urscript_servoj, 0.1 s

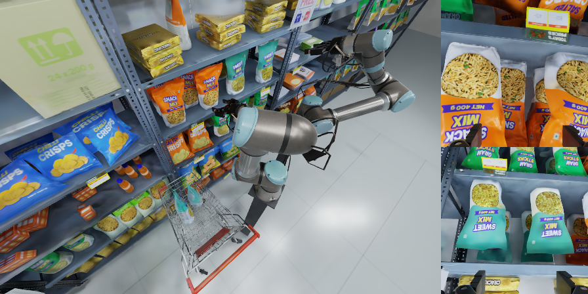R joints 129 -159 123 -103 -138 31, 131 -283 393, 87 -25 -42, 28 96 -1, 79. L joints 20 -103 155 -204 -31 -25, 446 129 170, 96 -14 -25, 15 99 1, 88. Camera 5 788 844, 32 -50 -81, -84 -54 0
servoj([2.2503, -2.7827, 2.1396, -1.8048, -2.4081, 0.5453]) # right
rq_move(24) # right
servoj([0.3432, -1.7934, 2.7068, -3.5523, -0.5467, -0.4280]) # left
rq_move(0) # left

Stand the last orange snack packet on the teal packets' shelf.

rq_move(22) # right
servoj([0.3365, -1.8158, 2.7136, -3.5435, -0.5371, -0.4308]) # left
